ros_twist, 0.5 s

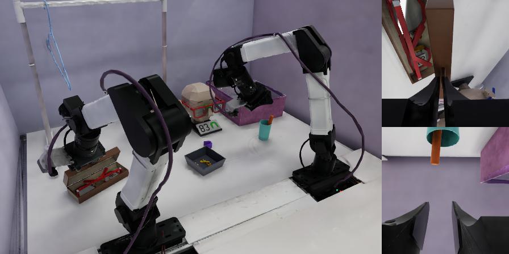R 281 -281 173, -1 -58 -81, 100 0 -1, 28. L 286 371 107, 50 17 -85, 79 31 53, 5. Camera -466 417 610, 78 -39 -49, -45 -89 1

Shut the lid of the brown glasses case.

right_twist: {linear: {x: 0.000, y: 0.000, z: 0.000}, angular: {x: 0.00, y: 0.00, z: 0.00}}
right_gripper: {position: 0.028}
left_twist: {linear: {x: -0.015, y: -0.006, z: -0.008}, angular: {x: 0.08, y: -0.18, z: 0.01}}
left_gripper: {position: 0.001}
